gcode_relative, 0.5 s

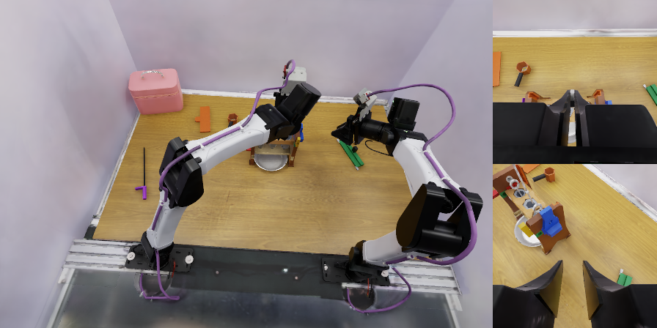R 396 -241 205, 60 71 -37, 76 -65 0, 29. L 433 -60 255, 93 -2 -36, -2 -100 0, 4. Camera -171 36 843, 54 2 -84, 6 -100 2

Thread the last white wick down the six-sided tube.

T1 G91 G1 X-0.4 Y0.1 Z-0.4 A0.0 B0.2 C0.0 S30.2
T2 G91 G1 X-0.7 Y0.6 Z-10.3 A-0.1 B0.0 C-0.1 S0.0
